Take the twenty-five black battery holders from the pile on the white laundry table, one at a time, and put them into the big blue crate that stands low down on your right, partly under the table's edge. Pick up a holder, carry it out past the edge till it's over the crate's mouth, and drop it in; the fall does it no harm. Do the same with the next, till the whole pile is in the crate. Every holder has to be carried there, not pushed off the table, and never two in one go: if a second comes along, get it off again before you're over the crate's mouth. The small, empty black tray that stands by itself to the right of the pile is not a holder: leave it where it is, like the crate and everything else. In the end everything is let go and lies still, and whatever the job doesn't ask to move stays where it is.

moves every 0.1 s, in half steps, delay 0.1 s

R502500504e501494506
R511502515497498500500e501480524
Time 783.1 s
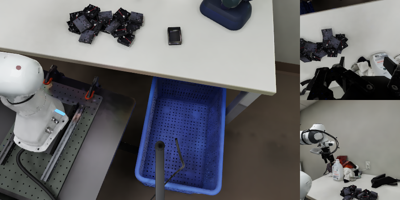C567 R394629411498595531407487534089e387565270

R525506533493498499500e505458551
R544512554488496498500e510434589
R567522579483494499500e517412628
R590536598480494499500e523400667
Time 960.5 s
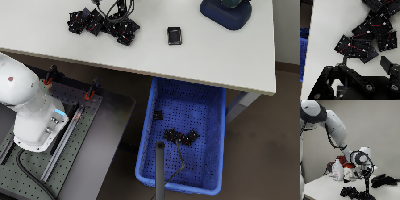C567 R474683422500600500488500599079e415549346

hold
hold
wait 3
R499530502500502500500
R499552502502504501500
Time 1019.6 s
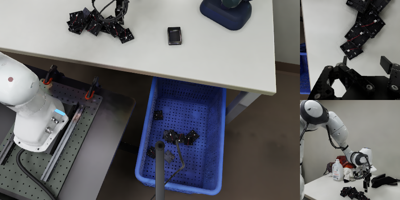C567 R463684429496600501507499600078e414549347

R215496566499460494500e433484481
R281498540499470494500e448488481
R294498520499474494500e454490478
R366498499501484496500e471492479
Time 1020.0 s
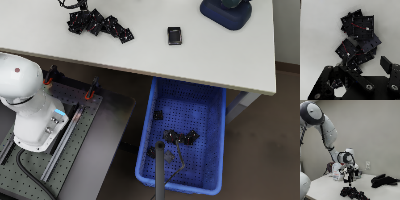C567 R425683439498600501486499599078e405547346

R425500493501492496500e484494484
R468502492
R494502492
R502504494
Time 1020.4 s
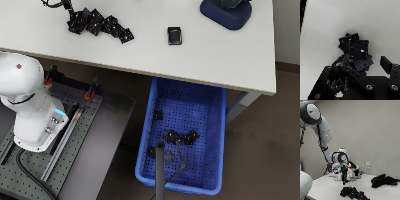C567 R416683439500600501480499598078e403547344

R502504494498506499500
R501504496
R500504497
hold
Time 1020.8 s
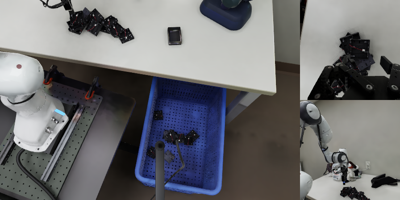C567 R416683438500600501482499598078e403547344

hold
hold
hold
hold
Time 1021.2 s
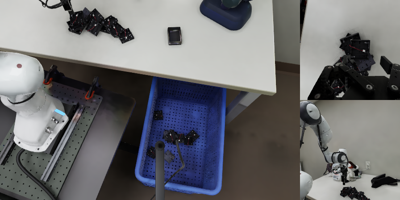C567 R416683438500600501483499598078e403547344

hold
R502528501
R502550501
R502560501
R502566501
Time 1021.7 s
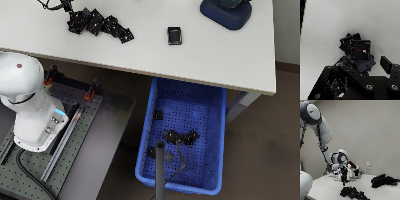C567 R416687437500600501483499598078e403547346

R502562504
R501556506
R502548507
R502540507
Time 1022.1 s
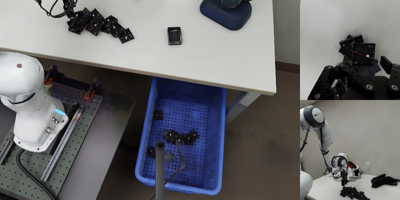C567 R416693437500600501483499598078e403549351

R502534507
R502528507
R502526507
R502526507
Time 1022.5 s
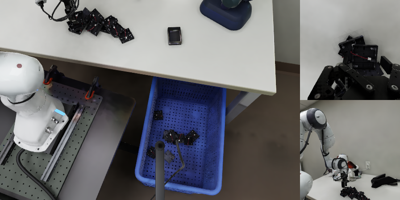C567 R416697437500600501483499598078e404550355

R502526507
R502522507
R502516507
R502512507
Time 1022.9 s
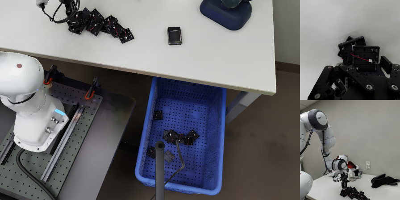C567 R416699437500600501482499598078e404551356

R501510508
R501508508
R501508508
R502508507
R502506507
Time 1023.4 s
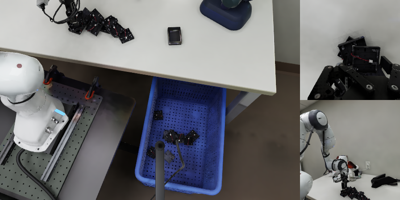C567 R416700437500600501482499598078e404551357

R501504506
R501502506
hold
hold
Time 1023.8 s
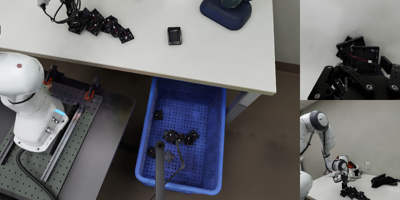C567 R416701438501600501482500598078e404552358

hold
hold
hold
hold
hold
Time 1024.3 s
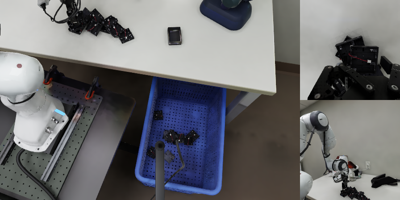C567 R416701438500600501483499599078e404552358

hold
hold
hold
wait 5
R500498497497500500460
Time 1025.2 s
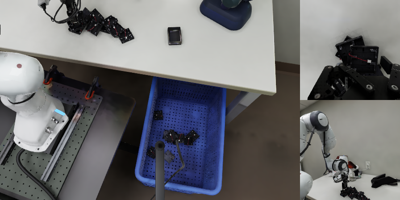C567 R416701438500600501483499598078e404552358

R500498497497500500460
R500498497497500500460
R500498497500500500460
R500498497500500500460
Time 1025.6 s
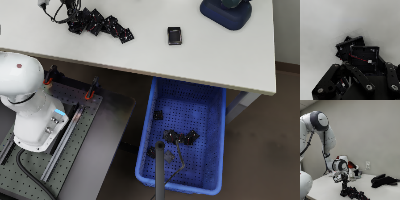C567 R416701438500600500482500598058e404552358

R500498497500500500460
R500452497500500500460
R500406497
R500390500
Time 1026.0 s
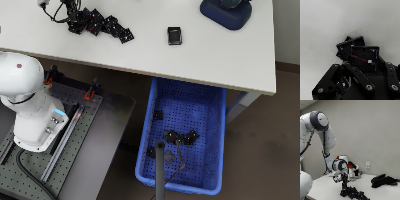C567 R416698438500600499483501598058e404551355

R500390500
R500426497
R499462494
R501490496
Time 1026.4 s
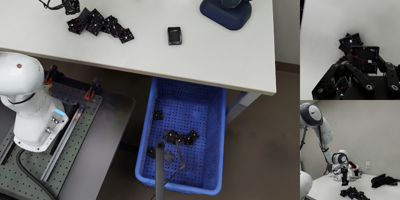C567 R416685439500600500483500598058e403547347

R501504496
R501506496
R500506497
R501504498
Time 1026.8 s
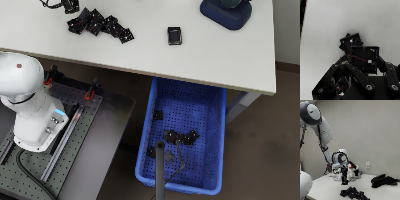C567 R416684438500600500483500598058e403547345

hold
hold
hold
hold
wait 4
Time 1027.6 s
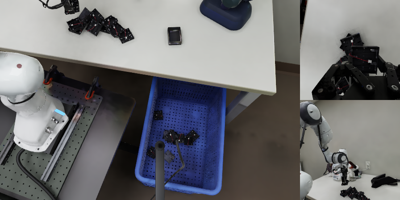C567 R416684438500600500482500598058e403547345

hold
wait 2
R521502499499504502490e505502504
R582502495499514502490e518504510
R673504482497528503490e536508516
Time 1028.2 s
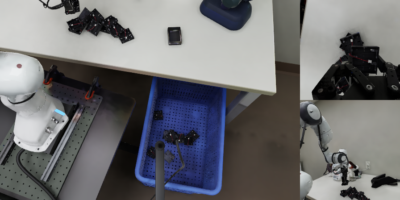C567 R417684438500600500483500599058e404547345

R772506452498544506490e560512521
R726506461498534506490e551512523
R773508419499542507490e566516523
R808508362498552509490e578522518
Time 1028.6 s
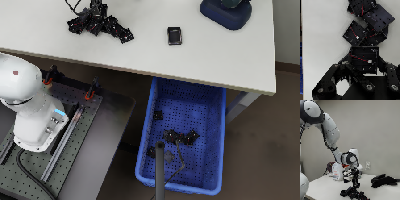C567 R452685430500600501502499600058e410548345

R736506386498542509490e564518516
R776504315496548507490e579522505
R673504375499532507490e556518507
R707502302499542507490e569522495
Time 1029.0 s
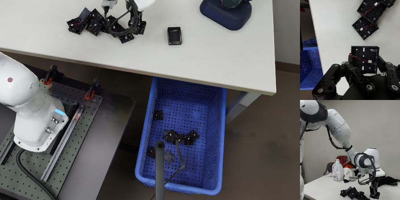C567 R493685406500600501526499597058e420549345

R721500226499550504490e581524481
R671498276499538504490e567522485
R661494229499540504490e570522472
R625492232499538504490e564522470
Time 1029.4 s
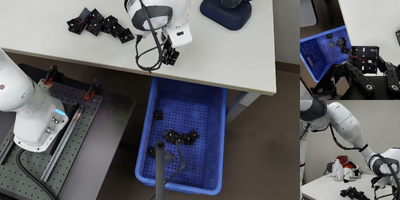C567 R523685368501600500547499588058e429552341

R584494313502528504490e549520481
R564494322500524503490e546518481
R540496382502518504490e535516490
R526500436502510504490e527514499
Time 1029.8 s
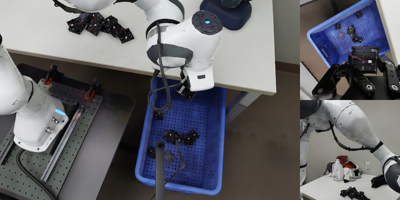C567 R536683333502600499561499579058e435553336

R516500477503504505490
R511502506503500505490
R509502515503500505490
R506500515503500505490
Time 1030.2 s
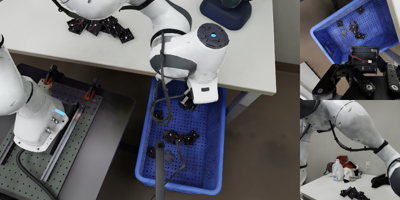C567 R538683326502600498564500577058e437554335

R506500515503500505490
R505500512
R505500509
R502502504
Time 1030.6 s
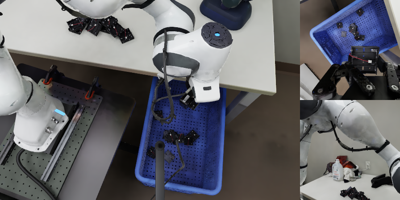C567 R538683327501600500564500577058e437555335

hold
hold
hold
hold
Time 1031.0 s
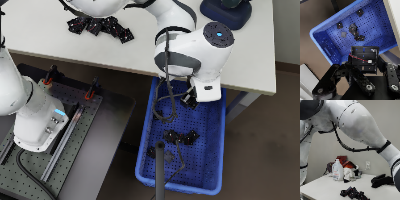C567 R539684328500600500564500577058e438555336

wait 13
R498496499500500500520
R498494499500500500520
R498494499500500500520
R497494500500500500512
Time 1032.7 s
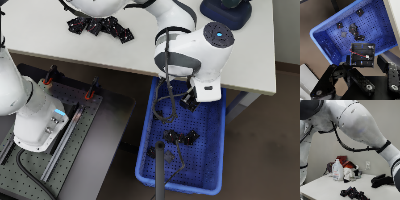C567 R539684328500600500564500577071e438555336

R497496500
R497498500
R497498500
hold
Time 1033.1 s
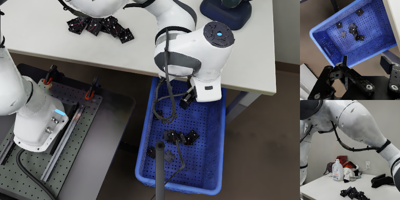C567 R539683328500600500564500577078e438555336

hold
hold
hold
R491502529500494500500e495498503
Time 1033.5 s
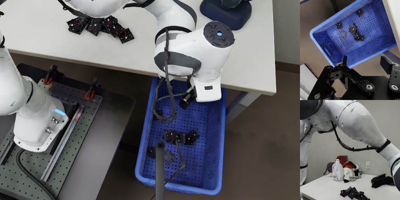C567 R539683328500600500564500577078e437555336

R470510612502480501500e483494517
R424518730505458504500e462488534
R432516708503464503500e467490530
R375518781503450503500e448484538
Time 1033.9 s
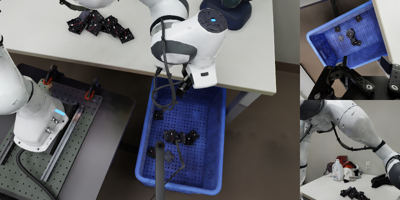C567 R533684345498600501554500584078e435554338

R407510688501466498500e463488524
R333512754501448498500e439482527
R374506676503464497500e453486516
R282508737503444497500e431480518
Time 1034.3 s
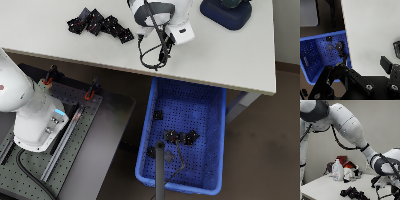C567 R514686382494600501531501595078e428552343

R337504664502460494500e448484509
R245504697502440494500e427480507
R315502630502458494500e446486500
R234502641504442493500e429482496
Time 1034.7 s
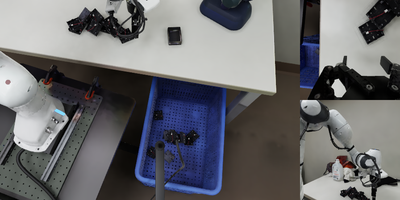C567 R482687412494600499502501600078e419550346

R312500586505460494500e450486492
R248500583505448494500e436484484
R226500559505442491500e434484474
R289500539506456492500e451488478
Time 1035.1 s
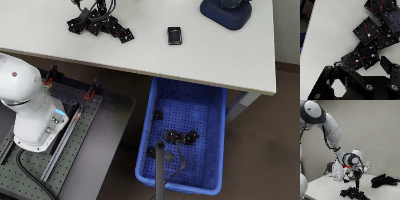C567 R446687428496600498473501596078e410548346

R304498520506460492500e456490474
R372498504507472495500e471492479
R429498501505486497500e484496484
R471498504505496497500
